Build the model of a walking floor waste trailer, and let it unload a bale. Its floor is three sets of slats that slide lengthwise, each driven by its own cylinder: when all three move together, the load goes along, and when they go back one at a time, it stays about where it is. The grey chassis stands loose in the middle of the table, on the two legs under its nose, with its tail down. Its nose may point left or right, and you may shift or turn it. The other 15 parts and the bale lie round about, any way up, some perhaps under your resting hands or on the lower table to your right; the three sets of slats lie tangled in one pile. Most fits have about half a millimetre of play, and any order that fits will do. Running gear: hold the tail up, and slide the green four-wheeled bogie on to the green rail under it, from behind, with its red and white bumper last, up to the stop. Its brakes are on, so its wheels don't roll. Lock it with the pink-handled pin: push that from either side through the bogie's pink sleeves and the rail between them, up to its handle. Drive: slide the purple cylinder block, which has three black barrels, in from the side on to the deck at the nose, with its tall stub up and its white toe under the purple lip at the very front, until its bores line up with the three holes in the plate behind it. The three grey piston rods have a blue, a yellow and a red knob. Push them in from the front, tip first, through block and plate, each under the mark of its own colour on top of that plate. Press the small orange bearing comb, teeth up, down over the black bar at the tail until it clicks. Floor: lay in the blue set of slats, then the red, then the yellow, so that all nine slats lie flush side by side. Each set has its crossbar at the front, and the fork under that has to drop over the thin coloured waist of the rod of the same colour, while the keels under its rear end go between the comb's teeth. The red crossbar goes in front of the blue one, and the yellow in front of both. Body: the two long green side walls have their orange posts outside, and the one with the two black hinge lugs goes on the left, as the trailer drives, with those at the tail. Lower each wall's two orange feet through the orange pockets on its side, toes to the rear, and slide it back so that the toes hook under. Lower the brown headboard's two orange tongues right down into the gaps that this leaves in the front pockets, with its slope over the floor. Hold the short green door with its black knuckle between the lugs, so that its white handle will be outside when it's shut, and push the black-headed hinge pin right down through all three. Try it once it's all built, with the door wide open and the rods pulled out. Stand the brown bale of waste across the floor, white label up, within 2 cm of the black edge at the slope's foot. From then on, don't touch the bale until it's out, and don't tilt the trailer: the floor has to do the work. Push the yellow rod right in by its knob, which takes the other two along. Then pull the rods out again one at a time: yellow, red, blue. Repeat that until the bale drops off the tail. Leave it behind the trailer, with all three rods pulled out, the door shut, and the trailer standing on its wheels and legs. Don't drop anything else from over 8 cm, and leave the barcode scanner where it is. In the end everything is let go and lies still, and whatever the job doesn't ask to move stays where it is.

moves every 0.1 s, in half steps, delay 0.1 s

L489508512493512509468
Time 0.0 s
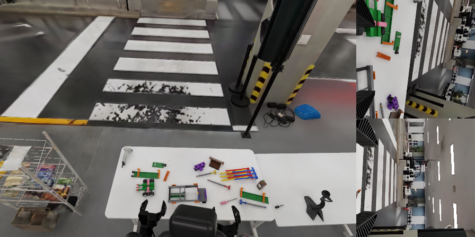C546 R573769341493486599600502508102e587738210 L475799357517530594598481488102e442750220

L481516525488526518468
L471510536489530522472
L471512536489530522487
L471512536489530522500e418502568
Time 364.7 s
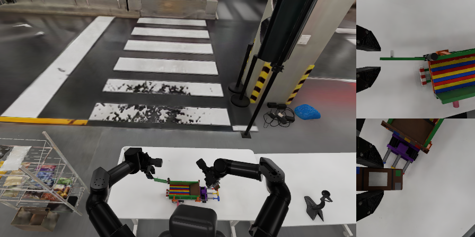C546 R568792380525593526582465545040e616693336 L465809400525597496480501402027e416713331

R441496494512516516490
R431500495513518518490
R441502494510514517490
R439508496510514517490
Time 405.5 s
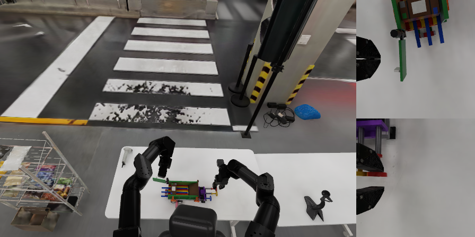C546 R586834389500600500600500499026e614724333 L482803406483598503404482520000e462709347

Le490498499
Le490498499
Le490498499
Le490498499
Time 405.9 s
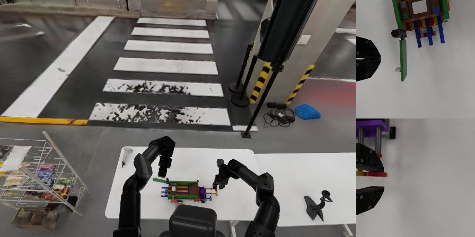C546 R586834389500600500600500499026e615723333 L482803406483598503404482520000e462709347

Le490498499
Le490498499
Le490498499
R494486499 Le490498499
R490474499 Le490498499
R488470498 Le490498499
R483472492 Le490498499
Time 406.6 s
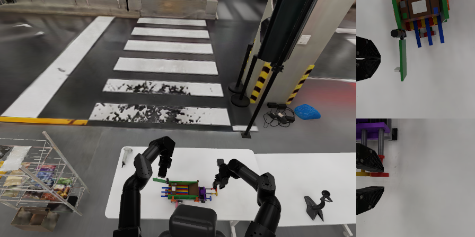C546 R586831388500600500600500499026e616722332 L482803406483598503404482520000e462709347

R470484472 Le490498499
R455492454 Le490498499
R445500439 Le490498499
R447500439 Le490498499
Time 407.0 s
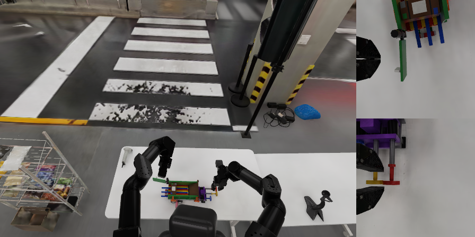C546 R581828382501600500600499498026e621722329 L482803406483598503404482520000e462709347

R448500441 Le490498499
R448500441 Le490498499
R462504461 Le490498499
R482506484e499516492 Le490498499
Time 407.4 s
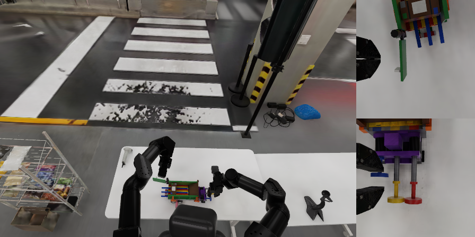C546 R572828372500600500600500499026e625724325 L482803406483598503404482520000e462709347

R494516499e494518497 Le490498499
R494526499 Le490496499
R496526499 Le490496499
R500522498 Le490496499
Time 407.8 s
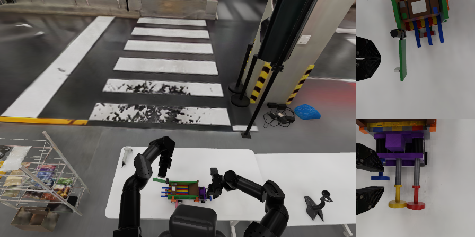C546 R571831371500600500600500499026e624726324 L482803406482598503404482520000e462709347

R524512497 Le490498499
R538506495 Le490498499
R540502499 Le490498499
R532500500 Le490498499
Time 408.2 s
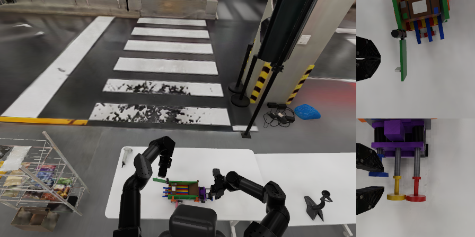C546 R576833370500600500600500499026e626726323 L482803406483598503404482520000e462709347

R526500500 Le490498499
R526500500 Le490498499
R520500499 Le490498499
R516500500 Le490498499
